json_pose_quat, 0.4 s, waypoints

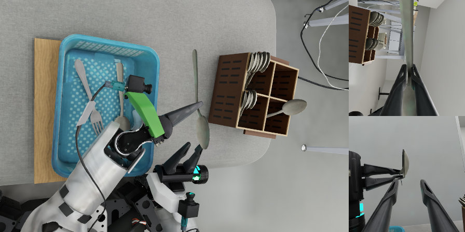R 215 -123 209, 72 -13 68, -11 -99 -8, 30. L 302 -107 234, 41 -91 7, 12 13 98, 7. Camera 312 193 716, -5 -47 -88, -1 -88 48
{"right": {"position": [0.215, -0.123, 0.209], "rotation": [0.034, 0.398, -0.056, 0.915], "gripper": 0.030}, "left": {"position": [0.302, -0.107, 0.234], "rotation": [0.726, 0.651, 0.200, 0.093], "gripper": 0.007}}

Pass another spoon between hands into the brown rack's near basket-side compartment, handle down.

{"right": {"position": [0.246, -0.126, 0.243], "rotation": [0.031, 0.387, -0.070, 0.919], "gripper": 0.031}, "left": {"rotation": [0.726, 0.652, 0.199, 0.093], "gripper": 0.000}}
